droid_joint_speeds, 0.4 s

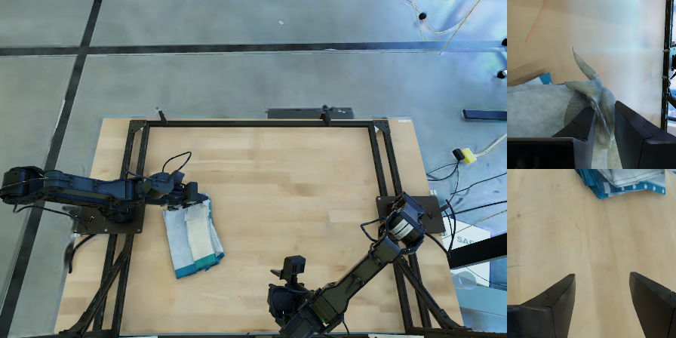R joints 43 130 103 -55 47 36, -213 -32 96, 48 55 -68, 86 -14 49, 38. L joints 10 53 4 16 1 -80, 37 192 72, 12 -83 -54, -8 -55 83, 12. Camera -298 38 1049, 41 -1 -91, -1 -100 1

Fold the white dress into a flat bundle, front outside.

[0.00, 0.00, 0.00, 0.00, 0.00, 0.00, 0.52, 0.01, 0.01, -0.01, 0.02, 0.01, 0.02, 0.53]
